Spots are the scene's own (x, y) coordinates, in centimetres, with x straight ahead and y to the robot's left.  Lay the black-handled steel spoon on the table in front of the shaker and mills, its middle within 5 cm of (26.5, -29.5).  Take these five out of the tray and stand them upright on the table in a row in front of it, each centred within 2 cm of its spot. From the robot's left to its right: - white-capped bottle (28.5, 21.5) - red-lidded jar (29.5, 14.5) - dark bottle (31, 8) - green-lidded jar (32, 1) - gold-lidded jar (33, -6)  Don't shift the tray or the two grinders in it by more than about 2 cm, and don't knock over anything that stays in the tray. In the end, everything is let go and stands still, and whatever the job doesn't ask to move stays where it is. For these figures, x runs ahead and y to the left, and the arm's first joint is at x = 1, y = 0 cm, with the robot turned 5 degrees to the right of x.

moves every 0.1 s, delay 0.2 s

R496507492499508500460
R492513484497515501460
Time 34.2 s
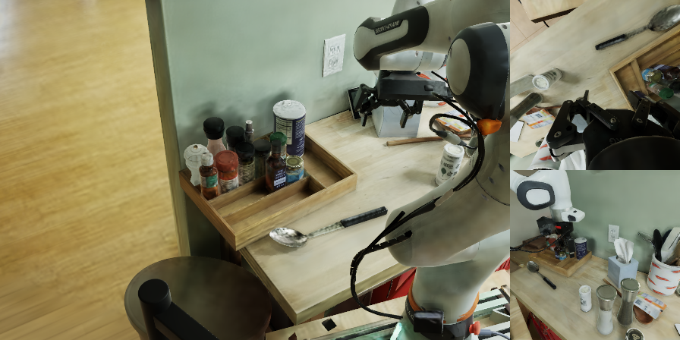C541 R573703517493600504400493498089e588592403

R487519477496521501460
R485521474496525502463
R485521473496526502473
R486520472497527502482
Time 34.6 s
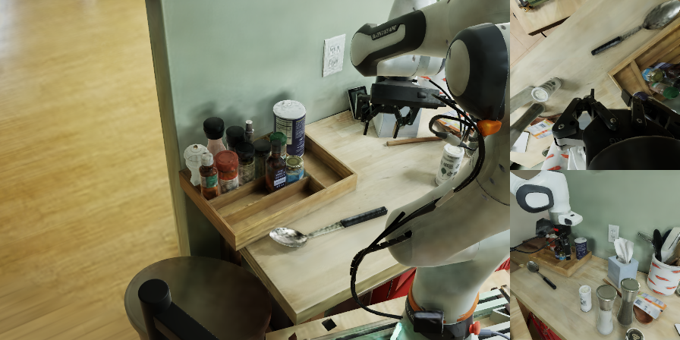C541 R571706513493600501401493512061e587592403

R487519472497528502492
R488519471497528502500
R488519471497528501500
R488519471497528501500
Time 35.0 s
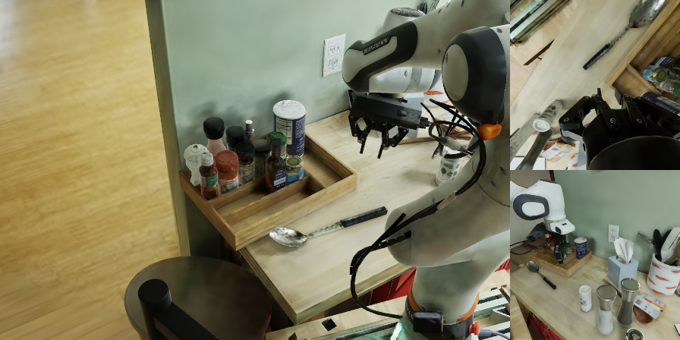C541 R565715504491600497409493540038e586593402

R488518471497528501500
R488518472498528501500
R489518472498528501500
R489518472497528501500
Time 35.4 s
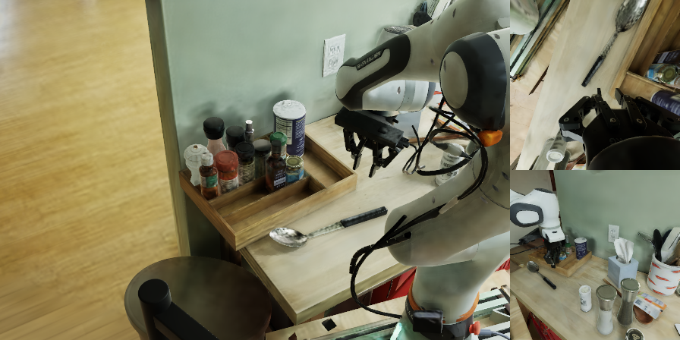C541 R561721496489599494422495563038e585593401

R490517473497526501500
R491515477498524501500
R493512481499520501500
R495507487500514501500
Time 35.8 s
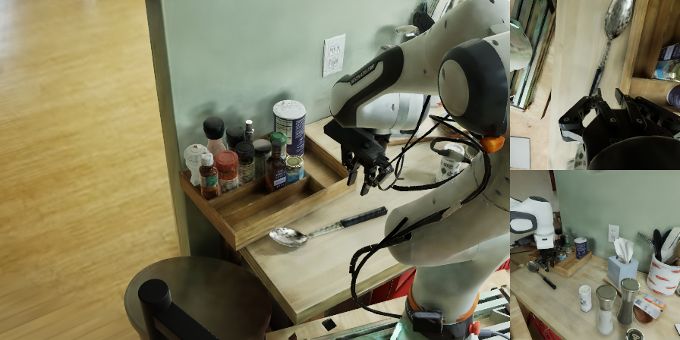C541 R557727488487599492441498580038e584593399

R496505489500512501500
R495503490500511501500
R494503490500511501500
R494503490501510501500
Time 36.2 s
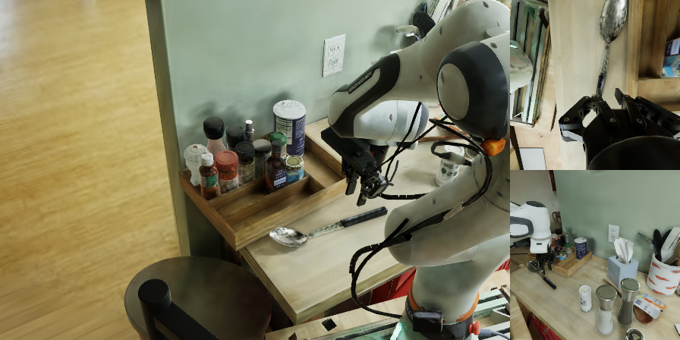C541 R556730485485599492450500586038e583593399

R494504490501509500500
R494504490501509500500
R494503491500509500500
R495501493501507501500
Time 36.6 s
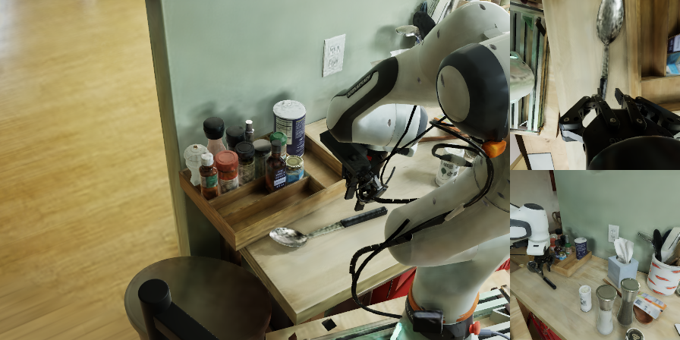C541 R555732483485598492458501591038e583593398

R496499495501504501500
R497498497502503501500
R497498497502502501500
R497497498
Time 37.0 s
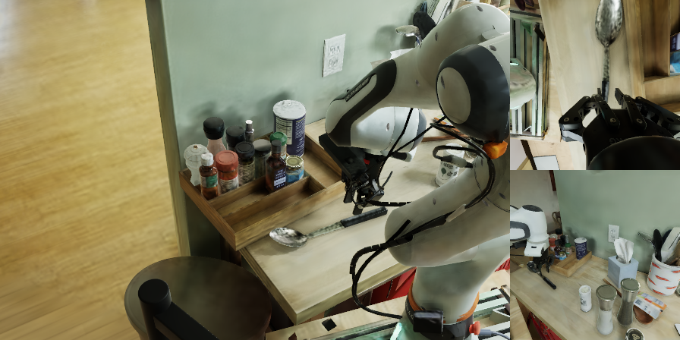C541 R555733482484598492461501592038e583593398

R497497497
R498497498
R499498498
hold
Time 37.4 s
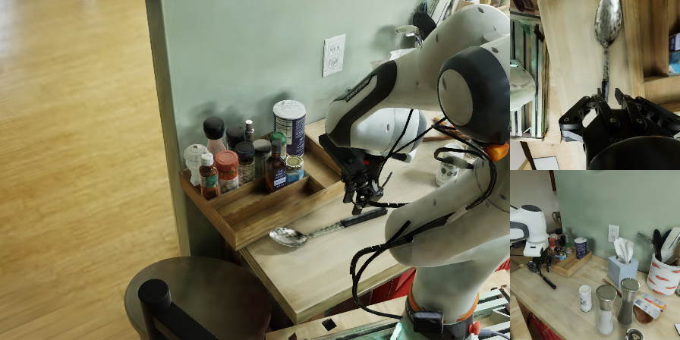C541 R554733481483598493462500593038e583593397

hold
hold
hold
hold
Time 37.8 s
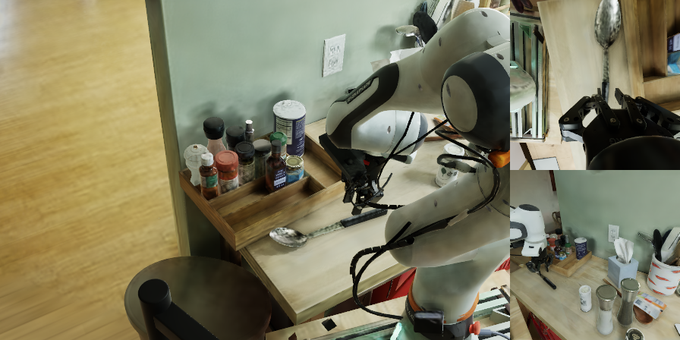C541 R554732481483598494463499593038e583594395

hold
R499510501
R499519500499501500500
R499527500
R499532499
R500532500
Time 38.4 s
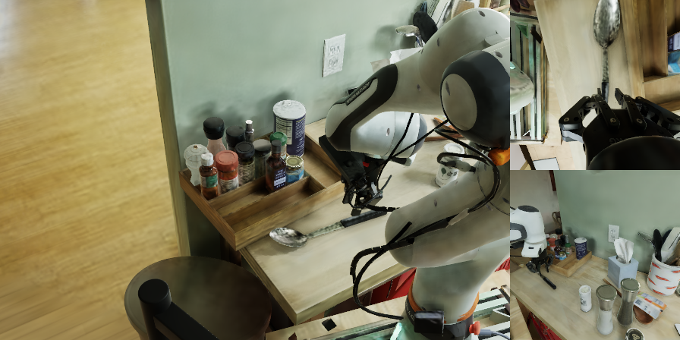C541 R554735481483598495465498594038e583593399

R500530501
R500523501498497500500
R500515502499497500500
R500509503
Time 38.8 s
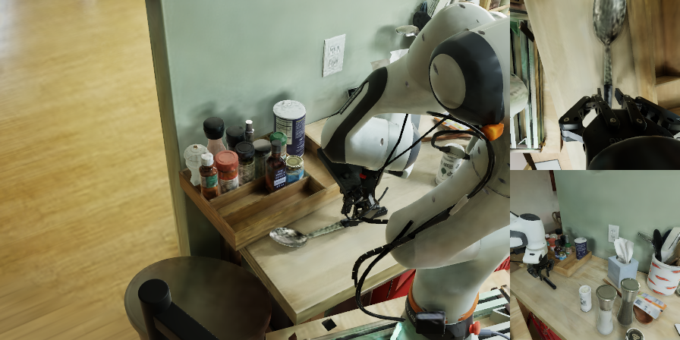C541 R554743480484599495466499594038e581592407

R499505505
R499503505
R499503504
R499503504
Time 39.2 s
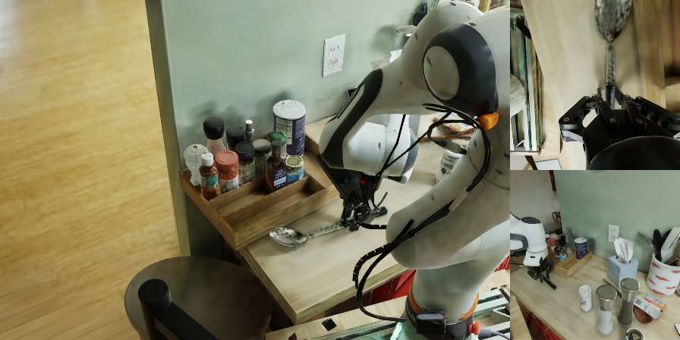C541 R554744480484599495465499594038e580592411

R499502504499498501462
R499502504499499501462
R499501503499500501466
R500500500499500500476
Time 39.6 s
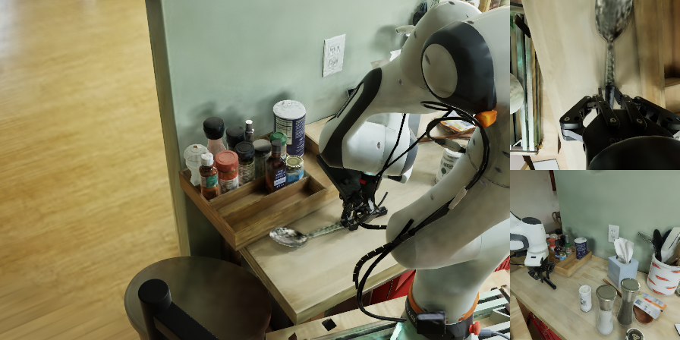C541 R554745481484599494464499593025e580592412

R500500498499500500479
R500500497499500500479
R500496497499500500479
R500491497
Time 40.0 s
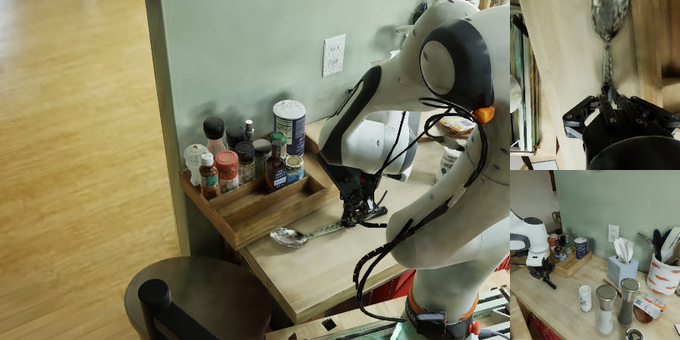C541 R553745481483598494464499593022e580592413

R500486497e499500476
R501481497e500501468
R502481499
R503484500
R503487499
R504490499
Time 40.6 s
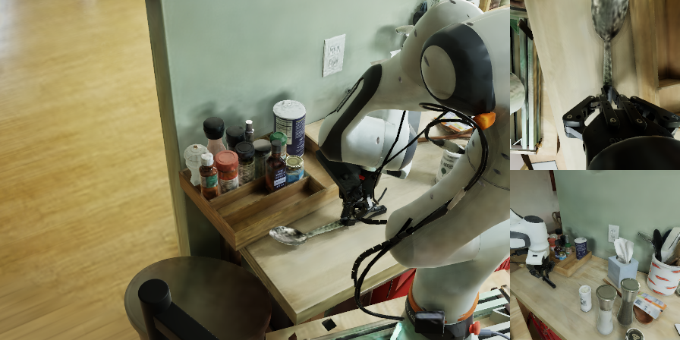C541 R553742481482598493463500593022e580592410

R504492498
R504492498
R504493499
R503495499
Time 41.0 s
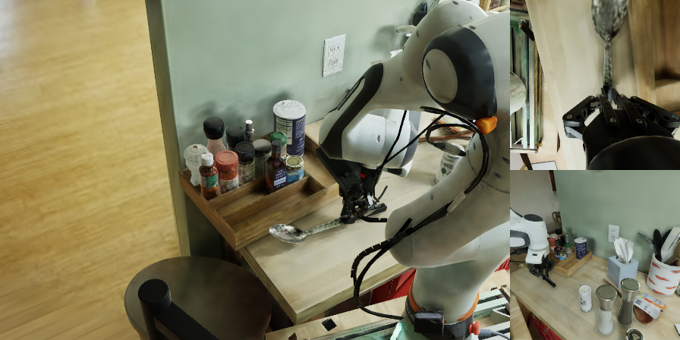C541 R553741481482598493463500593022e580592408

R503497498
R502500497
R502501497
R501502498
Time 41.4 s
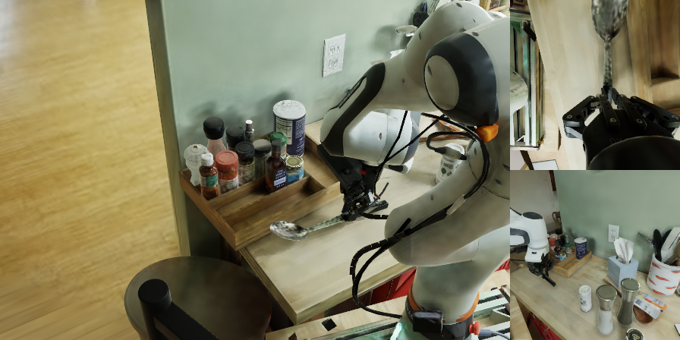C541 R553740481483598494463500593022e580592405

hold
hold
hold
hold
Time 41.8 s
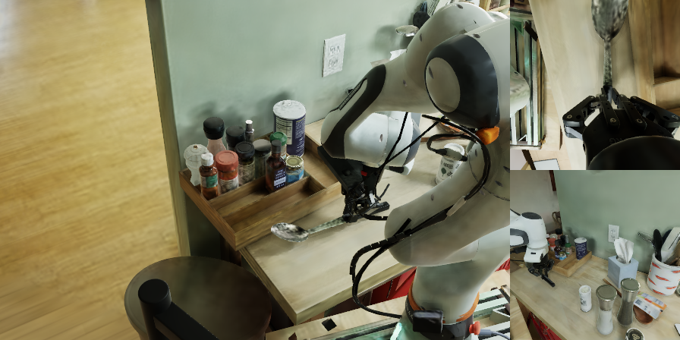C541 R554740480483598493464500593022e580593403

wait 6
R500485501
R500470501
R508454503
R516443504
R529449505
R538460505501500501490
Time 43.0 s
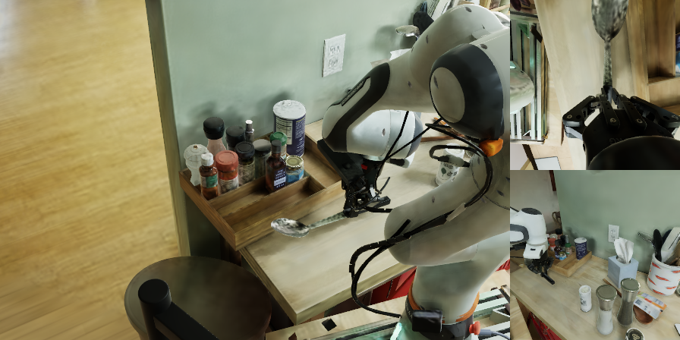C541 R555732481484598492463501593022e581594396

R544476504
R545487504
R546494504499497502490
R546496504499497502490
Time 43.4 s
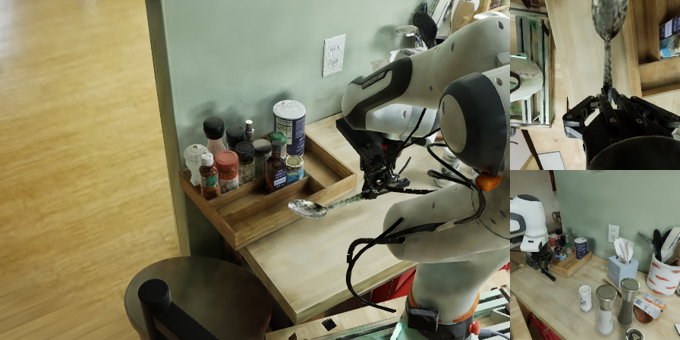C541 R567723484485599495465500594022e581596386

R546497505499496502490
R545497506499496502490
R545497508498496502490
R545497509498497502490
